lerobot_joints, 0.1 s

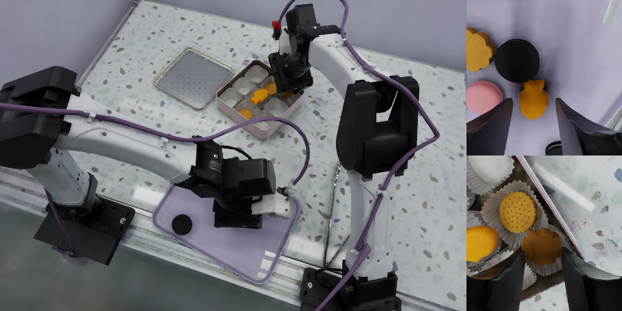R joints 28 133 112 -44 -1 -5, 456 -51 54, 36 23 -90, 54 -84 0, 39. L joints -72 100 57 -28 2 6, 96 -19 32, 7 -34 -94, -98 -20 0, 51. Camera -94 -78 718, 43 14 -89, 31 -95 0
{"right_j1.pos": 28.2, "right_j2.pos": 133.0, "right_j3.pos": 112.2, "right_j4.pos": -43.8, "right_j5.pos": -1.0, "right_j6.pos": -5.0, "right_grip.pos": 45, "left_j1.pos": -72.3, "left_j2.pos": 99.6, "left_j3.pos": 57.3, "left_j4.pos": -27.6, "left_j5.pos": 2.3, "left_j6.pos": 5.7, "left_grip.pos": 59}

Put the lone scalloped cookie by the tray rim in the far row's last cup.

{"right_j1.pos": 28.2, "right_j2.pos": 132.7, "right_j3.pos": 110.3, "right_j4.pos": -42.6, "right_j5.pos": -0.8, "right_j6.pos": -4.7, "right_grip.pos": 0, "left_j1.pos": -72.6, "left_j2.pos": 101.9, "left_j3.pos": 54.9, "left_j4.pos": -24.9, "left_j5.pos": 1.6, "left_j6.pos": 5.6, "left_grip.pos": 57}
